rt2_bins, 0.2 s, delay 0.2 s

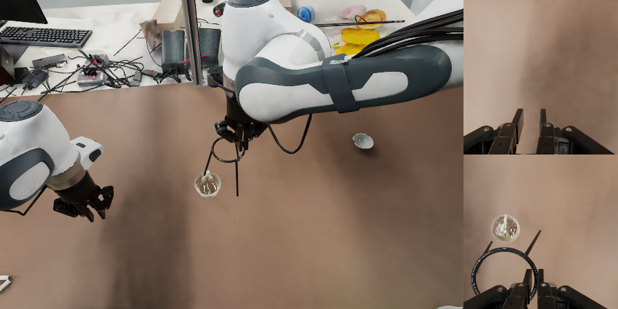R 445 -90 248, 0 0 -100, 15 -99 0, 9. L 367 293 121, -6 -1 -100, 18 -98 0, 23. Camera -2 -12 811, 60 -7 -80, -12 -99 -1

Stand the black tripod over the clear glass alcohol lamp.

0 132 137 121 128 128 128 255 113 168 126 128 131 135 189
